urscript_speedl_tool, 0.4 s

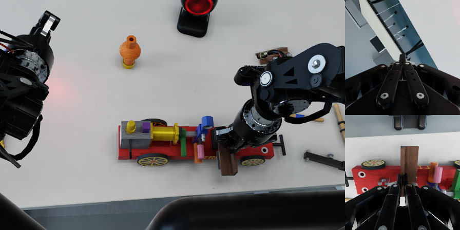R 261 771 297, -1 100 -1, -100 -1 -6, 6. L -138 640 470, 1 46 89, -50 77 -40, 0. Camera 883, 15 89 42, 99 -16 0

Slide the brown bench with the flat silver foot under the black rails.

speedl(in_tool([-0.003, 0.001, 0.005, -0.03, 0.07, 0.02]), a=5) # right
rq_move(255) # right
speedl(in_tool([0.000, 0.000, 0.000, 0.00, 0.00, 0.00]), a=5) # left
rq_move(255) # left
